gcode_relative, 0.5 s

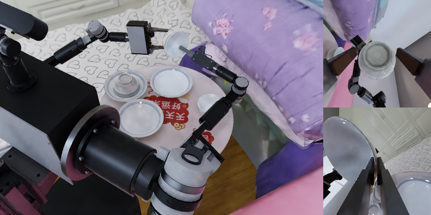R 643 -113 234, 13 99 8, 69 -3 -72, 4. L 633 -36 258, 29 -95 14, 10 17 98, 74. Camera -252 -548 1059, 54 32 -78, 52 -85 0

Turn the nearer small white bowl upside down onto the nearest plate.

T1 G91 G1 X0.0 Y0.0 Z0.0 A0.0 B0.0 C0.0 S0.0
T2 G91 G1 X-0.3 Y-5.0 Z1.6
